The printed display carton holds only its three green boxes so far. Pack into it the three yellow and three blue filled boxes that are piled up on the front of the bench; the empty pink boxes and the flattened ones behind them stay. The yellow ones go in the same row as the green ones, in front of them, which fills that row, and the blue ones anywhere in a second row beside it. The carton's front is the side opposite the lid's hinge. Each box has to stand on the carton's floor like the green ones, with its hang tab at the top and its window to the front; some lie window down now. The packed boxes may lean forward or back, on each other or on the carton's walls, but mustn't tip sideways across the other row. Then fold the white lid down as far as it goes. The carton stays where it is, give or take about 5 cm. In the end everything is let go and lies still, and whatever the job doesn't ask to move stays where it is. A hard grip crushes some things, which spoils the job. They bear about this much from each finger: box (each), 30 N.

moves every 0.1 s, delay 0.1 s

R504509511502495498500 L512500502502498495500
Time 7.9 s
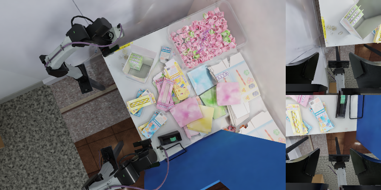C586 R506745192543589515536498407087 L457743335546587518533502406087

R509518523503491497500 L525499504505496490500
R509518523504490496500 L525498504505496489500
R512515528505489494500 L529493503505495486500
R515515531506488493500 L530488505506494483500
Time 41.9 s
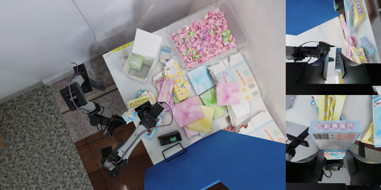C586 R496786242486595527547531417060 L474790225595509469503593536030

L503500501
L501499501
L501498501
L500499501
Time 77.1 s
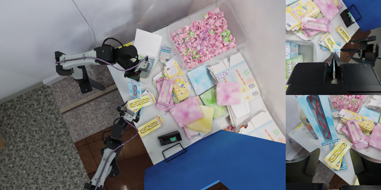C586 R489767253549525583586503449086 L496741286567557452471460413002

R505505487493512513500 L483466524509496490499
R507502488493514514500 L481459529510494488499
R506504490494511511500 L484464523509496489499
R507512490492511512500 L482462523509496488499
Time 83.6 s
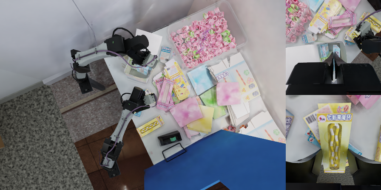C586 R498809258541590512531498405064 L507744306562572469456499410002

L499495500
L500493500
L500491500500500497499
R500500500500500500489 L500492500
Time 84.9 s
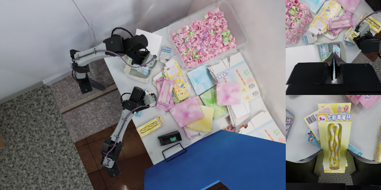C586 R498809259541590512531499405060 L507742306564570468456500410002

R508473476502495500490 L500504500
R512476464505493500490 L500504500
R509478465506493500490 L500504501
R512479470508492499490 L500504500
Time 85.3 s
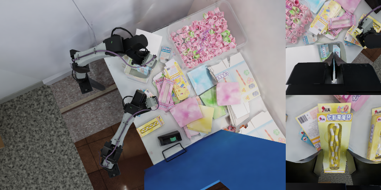C586 R500807253541591511533497406060 L507742306564570468456500410002

R513482476509491497490 L500504500
R512488471507490498490 L500504500
R515488468507490497490 L500503501
R519486468508490496490 L500504500
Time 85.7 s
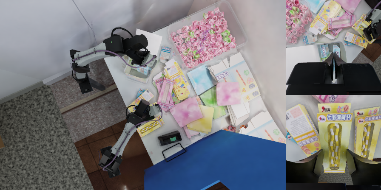C586 R505806239540590514537498407060 L507742306564570468456500410002

R517486469508490496490 L500503500
R516485471508489495490 L500503500
R514486476508489495490 L500503500
R511487480507489496490 L500503500
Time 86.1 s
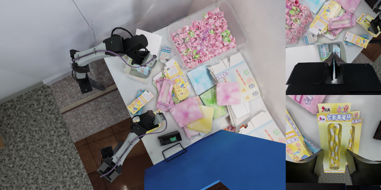C586 R512806226541589517542498409060 L507742306564570468456500410002

R509488485507490496490 L500503500
R506488490507491497490 L500503501
R502491493506493497490 L500503500
R500493496505495497490 L500503500
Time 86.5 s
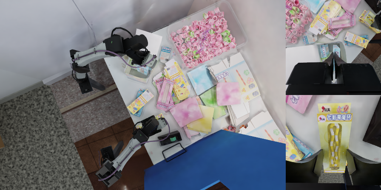C586 R516806219542589520546499411060 L507742306564570468456500410002

R498495498504496498490 L500503500
R498495498504497498490 L500503500
R499496497504497498490 L500503500
R499498496504498498490 L500503500
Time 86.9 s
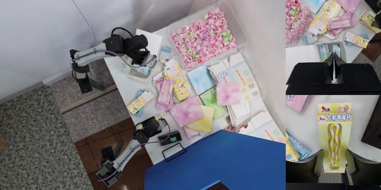C586 R516807218542589520548498412060 L507742306564570468456500410002

R499498495504498499490 L500502500
R499495498504498499490 L500502500
R498493501505498499490
R497493502505497499490
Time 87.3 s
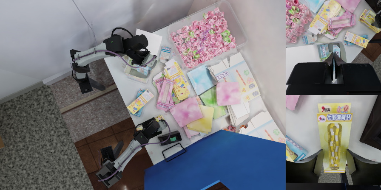C586 R516809216542589519547497412060 L507742306563571468456500410002

R497493503505497499490
R497493502505498499490
R497493502505498499490
R497492502504498499490
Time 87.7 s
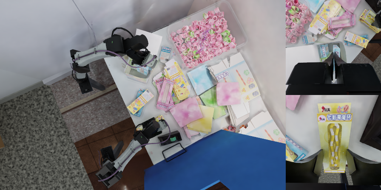C586 R516809216541589520548497412060 L507742306563571468456500410002

R500491503504498498490
R501494503502499498490
hold
hold
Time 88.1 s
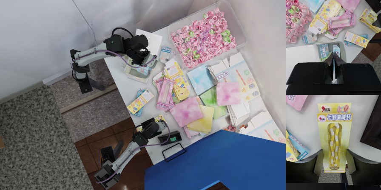C586 R516807216543587524549500413060 L507742306563571468456500410002

R499502499
R499502499
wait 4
R498507498497500503490 L504501496500501499499
R496514496495500506490 L508502492500502499499
R497520496493500508490 L513498500501500497499
R496525497492500509490 L518494508501499494499
R499521499495500506490 L517490514502497492499
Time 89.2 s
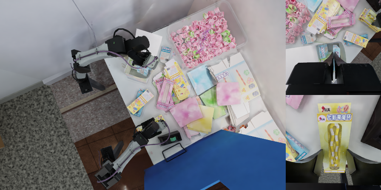C586 R516810216541589522549499413060 L508745305561572468455498411002

R501513502498500502490 L515485516502497491499
R502506502 L514483519502496491499
R502506502 L514484523502495491499
R502506501499500501520 L511488519501496493499
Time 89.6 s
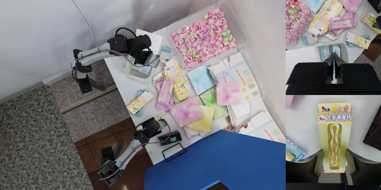C586 R515813216539590520549498413060 L510745308563571469456499410002

R501506501499500501520 L507491515501497496499
R501507501499500502515 L506490510501498496499
R500506501 L505490507501498496499
R498490501499499502500 L503491505501499496499
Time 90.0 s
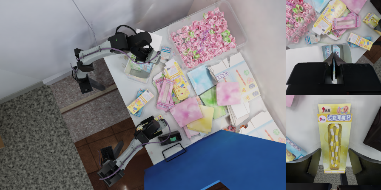C586 R516813216538590520549498413079 L511745311564571471459500409002

R497471502500498502500 L503490505501499496499
R497466502 L503490505501499496499
R490468512501498501508 L503490505501499496499
R481474522500498500508 L503490505501499496499
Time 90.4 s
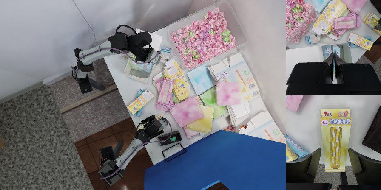C586 R517810218538590520550499413079 L512745311564571471459500409002

R478476528500498499505 L503492504501499497499
R477475536502498498500 L503494502
R481478533501500498500 L503497501
R483481532501501498500 L502500501
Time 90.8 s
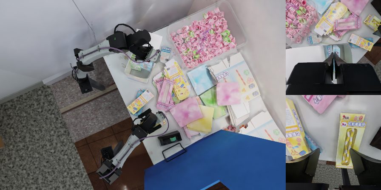C586 R512803229538589527556501417086 L512742312567569472460501409002

R488490519 L502501500
R487493519498502500500 L502501500
R486493521498502499500 L502501500
R483489532499501498500
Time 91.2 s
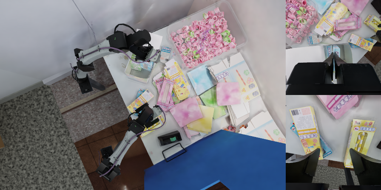C586 R509799239539587531558503418086 L512742312566569472460501409002

R486491522
R488492520499501499500
R490494515499502499500
R490493519
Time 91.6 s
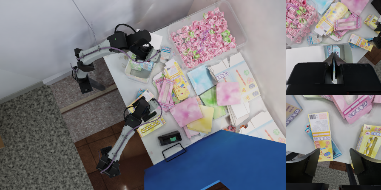C586 R505796249540585534560504420086 L512743312566569472460501409002

R488493518499501499500
R490494514
R493496507498502499500
R495500504498501500500
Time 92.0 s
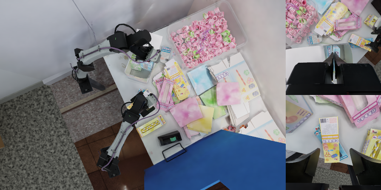C586 R502794257540584537562505422086 L512743312566569472460501409002

R495502503
R496503505498500500500
R496502507499499500500
R495502509500498500500
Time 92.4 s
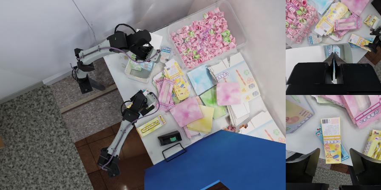C586 R502795258540584537563505422086 L512743312566569472460502408002

R495501510501498500500
R496499510
R496497509
R497495509
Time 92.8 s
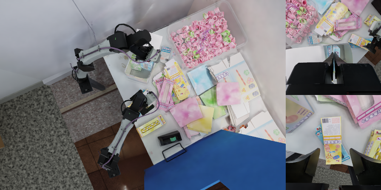C586 R501797259539585536563504422086 L512743312566569472460502408002

R497495509
R497495509
R497495508
R497496507
R498498504
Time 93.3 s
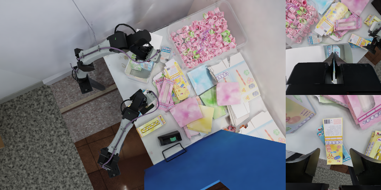C586 R501796260539584538564505423086 L512743312566569472460502408002

R499499502
hold
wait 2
R500508501498499500500 L501515504500497500499
R500516502496498501500 L502529507501494501499
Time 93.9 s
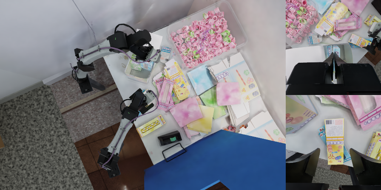C586 R501795261539584539564505423086 L512743312567569472460502408002

R500518502495497501500 L500531507501493501499
R499521502495497501500 L499526504501494499499
R498521502495496501500 L498521501502495498499
R498522504494496501500 L497526498501495499499
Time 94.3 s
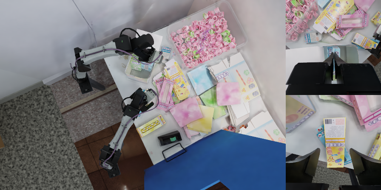C586 R501801262537586536565503424086 L514756314565572475464500407002

R499516503496497500500 L496516498501496499499
R499517501496498501500 L496520498500497499499
R500519498495498501500 L495523498500497499499
R500516498496499501500 L493519498
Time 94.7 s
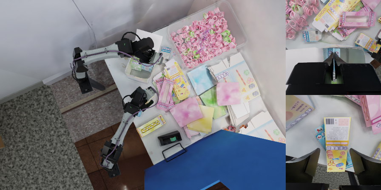C586 R500807263535588533567501426086 L515767315566572479468501405002

R501517497495499501500 L494516498
R501515496496500501500 L496512498499500498499
R502510497497500501489 L494508497
R501506496498500501489 L492503497
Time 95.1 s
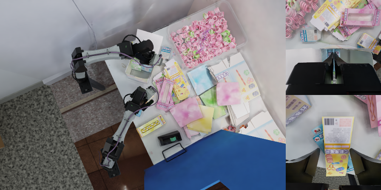C586 R500812263534589530568499426084 L516774316566572480470501405002

R501502497499500500493 L493503497
R501500497 L492503496
R501500497 L491503496
R501501496 L491503496
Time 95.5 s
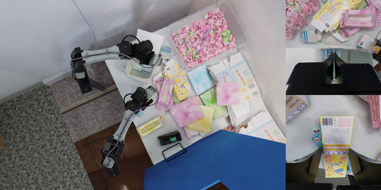C586 R500813263534590529568499426076 L516774316568571480470502405002

R501501496 L492503497499501503514
R501501497 L493503496499501503512
R501501496 L493503497499501503509
R501501497 L493502498499501503500
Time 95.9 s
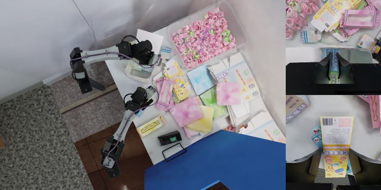C586 R500813263534590529568499427076 L516774315568570480470502405013

R501501497 L494501498
R501501497 L494501498
R501501497499501500494 L495501499
R500501497499501500494 L497500500
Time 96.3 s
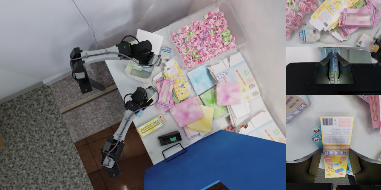C586 R500813263534590529568498427076 L515774315567571478469500405013

R500501497 L498501500
R500501497
R500500497
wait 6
R500500499499500500489 L497487500500499503500
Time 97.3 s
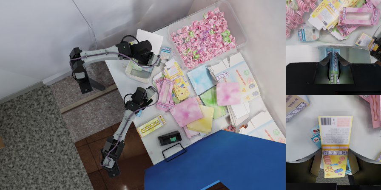C586 R500814263533590529568498427070 L514774315566572478469500405013

R500500499499500500489 L494474499500497505500
R500500499499500500484 L495465498506500498537
R500500499499500500489 L498466497511504491537
R500500499499500500491 L491478490515507487523
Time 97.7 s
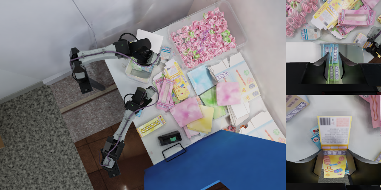C586 R500814263534590529568498427060 L512766314566572480469501405037

R500499499500500500491 L487477486518509482500
R493487495500502502491 L486478483519509478500
R485475491500504504490 L493476482519509475500
R481468490501506504490 L500479486516507477500
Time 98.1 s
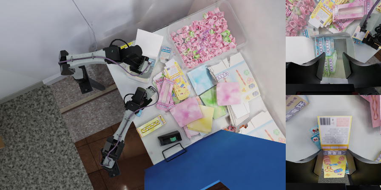C586 R500814263533590528568498427060 L503764309568571481461514409049

R483457486498508508490 L499483484516506477500
R486449485497509511490 L496487482516505477500
R490450488497508512490 L494488481514505478500
R490455489497506512490 L494484480514504477500
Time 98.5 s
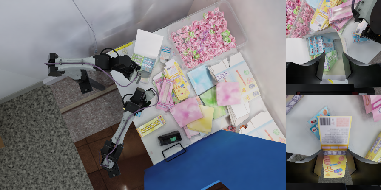C586 R497804258530593521562498421060 L494765300576563483453533418049

R490464488495505512490 L495483480513503476500
R490470489495504511490 L491487477513503476500
R491485492495502510490 L490489476512503477500
R490501492495501509490 L490488477511502478500
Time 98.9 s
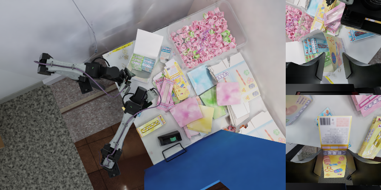C586 R497789258526594520558501419060 L486767290582555482451549428049

R491511493495501508490 L490488477511501478500
R493510497497501506490 L498485487507499481500
R495508500499501505490 L497487487506498482500
R496507501499501505490 L495489483506498482500
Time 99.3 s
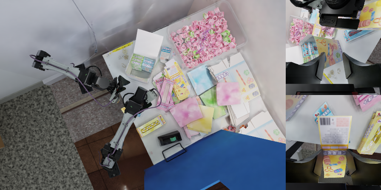C586 R495789256523596516558500418060 L478770281586548481451562438049

R497506501500500504490 L487494475507500481500
R498503502 L493490483504499484500
R499499502 L495488486504497483500
R500498502 L494488483504497482500
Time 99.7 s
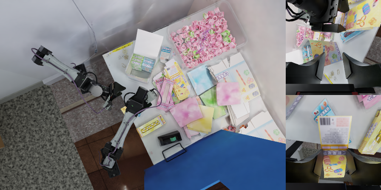C586 R494791255519597515558501418060 L472773273588543479453571448049

R501498502 L486495474505499482500
R501498501 L492492483502497485500
R501498501 L495491486502496484500
R501498501 L495494482503496484500
